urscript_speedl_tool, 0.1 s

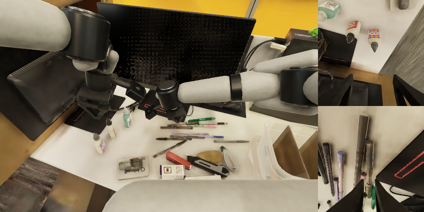R 77 500 407, 26 96 5, -16 -1 99, 14. L -164 319 299, -26 97 1, -3 0 -100, 55. Base. Camera 538, 0 72 69, 100 0 0

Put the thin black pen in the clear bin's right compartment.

speedl(in_tool([0.021, -0.006, 0.032, 0.02, 0.03, 0.04]), a=5) # right
rq_move(217) # right
speedl(in_tool([0.000, 0.000, 0.000, 0.00, 0.00, 0.00]), a=5) # left
rq_move(97) # left
set_base([0.000, 0.000, 0.00])
